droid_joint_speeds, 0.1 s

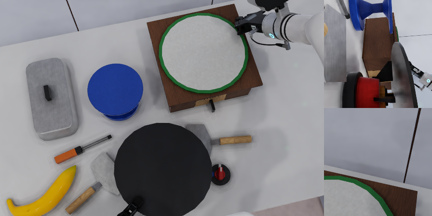R joints 49 101 -59 -32 -138 -52 137, 588 -301 127, 61 20 -77, 31 -95 -1, 0. L joints 18 -112 127 49 24 66 -108, 217 53 108, 62 -78 -10, 6 -8 99, 5. Camera 109 27 1024, 32 -8 -94, -25 -97 0

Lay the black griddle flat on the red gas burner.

[0.00, 0.00, 0.00, 0.00, 0.00, 0.00, 0.00, 1.00, -0.03, -0.04, -0.01, -0.09, -0.01, 0.04, 0.03, 1.00]
